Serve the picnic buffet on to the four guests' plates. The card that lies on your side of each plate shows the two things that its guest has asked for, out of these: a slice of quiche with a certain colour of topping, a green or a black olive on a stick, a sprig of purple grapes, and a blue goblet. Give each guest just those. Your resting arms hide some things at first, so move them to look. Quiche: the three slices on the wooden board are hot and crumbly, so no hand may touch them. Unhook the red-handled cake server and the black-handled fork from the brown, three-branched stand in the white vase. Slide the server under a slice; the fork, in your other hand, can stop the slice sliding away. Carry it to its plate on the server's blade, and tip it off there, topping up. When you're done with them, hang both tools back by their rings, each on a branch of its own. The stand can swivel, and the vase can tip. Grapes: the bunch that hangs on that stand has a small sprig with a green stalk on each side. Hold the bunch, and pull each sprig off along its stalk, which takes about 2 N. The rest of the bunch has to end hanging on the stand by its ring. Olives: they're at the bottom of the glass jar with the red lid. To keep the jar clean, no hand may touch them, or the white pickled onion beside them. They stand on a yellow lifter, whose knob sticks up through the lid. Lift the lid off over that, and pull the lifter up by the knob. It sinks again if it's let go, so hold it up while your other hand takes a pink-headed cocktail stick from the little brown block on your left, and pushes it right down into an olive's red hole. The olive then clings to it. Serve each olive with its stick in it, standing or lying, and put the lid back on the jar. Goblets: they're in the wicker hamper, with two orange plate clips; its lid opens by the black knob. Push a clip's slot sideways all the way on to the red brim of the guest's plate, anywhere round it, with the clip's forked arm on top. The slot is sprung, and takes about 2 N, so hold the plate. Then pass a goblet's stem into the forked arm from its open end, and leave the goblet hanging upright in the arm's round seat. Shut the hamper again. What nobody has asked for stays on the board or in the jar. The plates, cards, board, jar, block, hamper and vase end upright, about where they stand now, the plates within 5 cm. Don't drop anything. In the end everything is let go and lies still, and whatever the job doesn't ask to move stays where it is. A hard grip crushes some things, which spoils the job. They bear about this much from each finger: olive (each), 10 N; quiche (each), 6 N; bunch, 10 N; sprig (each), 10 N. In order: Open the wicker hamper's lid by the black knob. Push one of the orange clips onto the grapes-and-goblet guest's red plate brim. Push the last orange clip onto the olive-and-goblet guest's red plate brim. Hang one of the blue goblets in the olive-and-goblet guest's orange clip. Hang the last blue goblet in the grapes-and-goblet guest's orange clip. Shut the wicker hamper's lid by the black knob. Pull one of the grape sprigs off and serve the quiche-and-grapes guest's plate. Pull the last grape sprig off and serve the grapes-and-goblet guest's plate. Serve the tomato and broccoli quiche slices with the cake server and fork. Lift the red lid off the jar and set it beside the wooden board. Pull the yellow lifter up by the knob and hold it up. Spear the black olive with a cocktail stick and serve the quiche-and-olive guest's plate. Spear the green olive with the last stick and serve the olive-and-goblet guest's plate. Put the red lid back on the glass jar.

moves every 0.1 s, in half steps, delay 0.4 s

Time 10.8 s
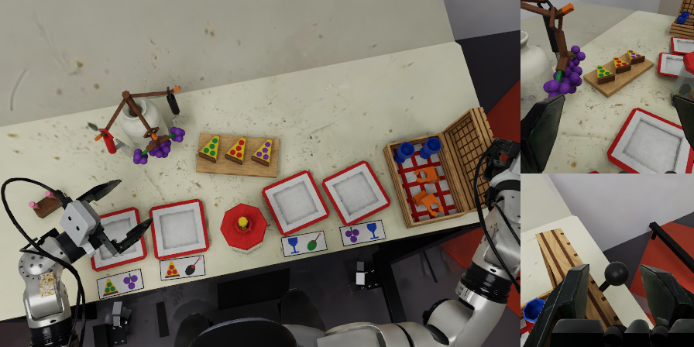C573 R602694329529542586595501468039e569685252 L445700303573522565567501425082e425697231

R480466463492488498500 L560490544490504510460
R479480465484482499500 L567498539488504510461
R478488469482480498500 L568500535490504510476
R478490471482480498500 L572510526489504512495
